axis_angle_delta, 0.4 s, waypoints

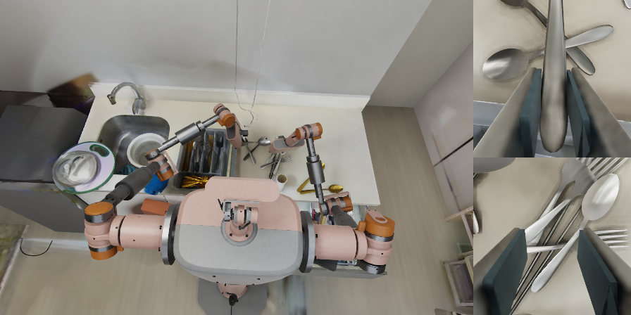R 529 -188 98, 27 14 -95, 26 -96 -7, 33. L 570 -2 95, 5 -36 -93, -99 -11 -1, 15. Camera -189 10 1293, 49 1 -87, 5 -100 2

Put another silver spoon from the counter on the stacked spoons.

right position: -0.3 10.4 -1.8; rotation: -0.19 -0.29 0.94 11.4; gripper: 3.3
left position: -0.3 9.4 0.7; rotation: 0.04 0.04 -1.00 43.3; gripper: 0.0
